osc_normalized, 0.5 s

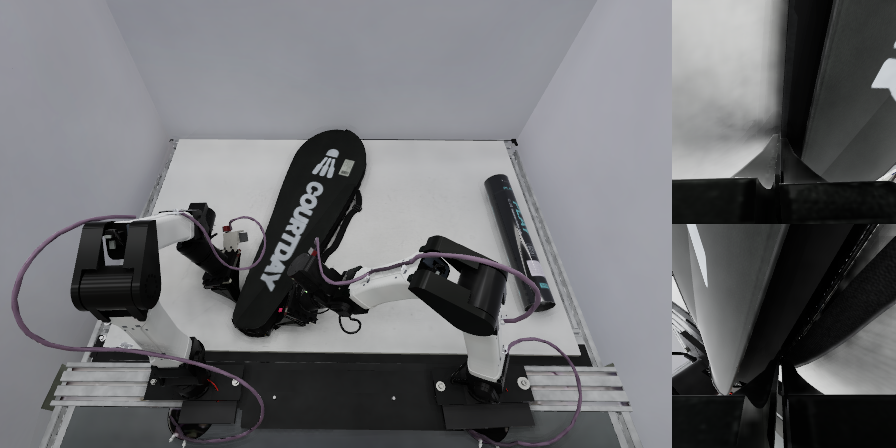R 139 136 25, 15 67 -73, -7 -72 -69, 0. L 199 248 19, -9 -43 -90, -12 -89 44, 0. Camera -163 -7 854, 57 1 -82, 1 -100 -1

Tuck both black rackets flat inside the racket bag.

[0.019, 0.011, -0.001, -0.004, 0.002, -0.001, 1.00, 0.000, 0.000, 0.000, 0.000, 0.000, 0.000, 1.00]
